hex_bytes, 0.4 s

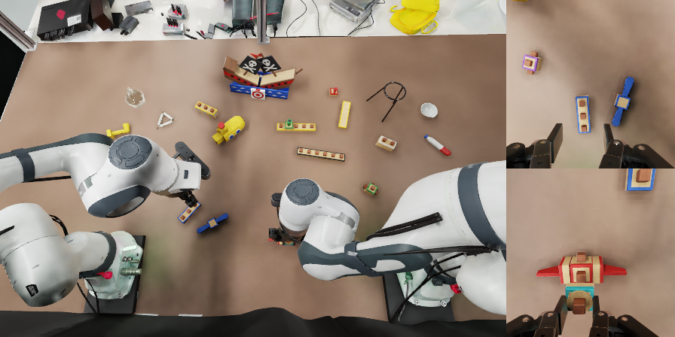R 84 856 29, 0 97 -26, 100 -1 -2, 30. L -236 743 167, -1 100 0, 71 1 -71, 49. Camera 946, -4 95 32, 100 4 0

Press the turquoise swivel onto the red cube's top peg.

819800850800800800FFF8008008008008008006FF
